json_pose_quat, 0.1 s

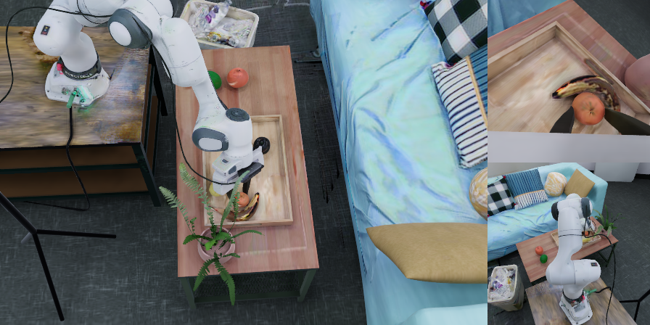R 527 -420 31, 2 -40 -92, -70 -66 27, 51. Camera 529 -1137 1685, 1 46 -89, 100 -1 0
{"arm": {"position": [0.527, -0.420, 0.031], "rotation": [0.184, 0.907, -0.368, 0.086], "gripper": 0.051}}

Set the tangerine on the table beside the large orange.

{"arm": {"position": [0.526, -0.401, 0.069], "rotation": [0.184, 0.907, -0.369, 0.085], "gripper": 0.010}}
